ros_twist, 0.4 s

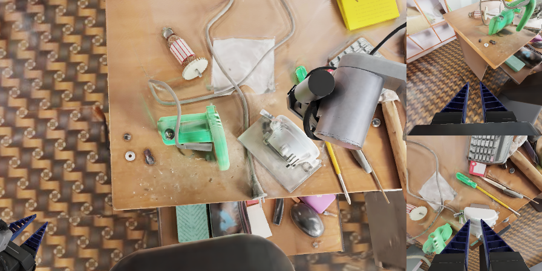R 319 -274 152, 17 -8 -98, -74 -67 -7, 26. L 209 298 92, 57 -51 -64, -66 -75 0, 28. Camera 172 -39 1012, 17 -3 -99, -17 -99 0

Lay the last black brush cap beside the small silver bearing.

right_twist: {linear: {x: -0.008, y: -0.123, z: -0.050}, angular: {x: 0.02, y: 0.06, z: -0.49}}
right_gripper: {position: 0.028}
left_twist: {linear: {x: 0.000, y: 0.000, z: 0.000}, angular: {x: 0.00, y: 0.00, z: 0.00}}
left_gripper: {position: 0.029}
